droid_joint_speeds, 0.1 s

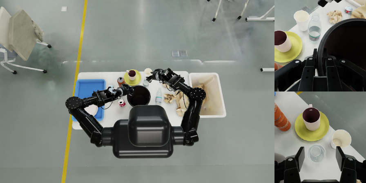R joints 77 -22 8 66 81 -44 -5, 496 -79 271, 39 40 -83, 73 -68 2, 57. L joints -70 40 -3 -106 -94 23 -12, 378 64 279, 42 -60 -68, -76 -64 10, 15. Camera 11 32 1375, 29 0 -96, -1 -100 0

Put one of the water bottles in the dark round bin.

[-0.02, 0.33, -0.26, -0.49, -0.13, 0.22, -0.31, 0.37, 0.24, -0.18, 0.14, 0.29, 0.26, -0.20, 0.13, 1.00]
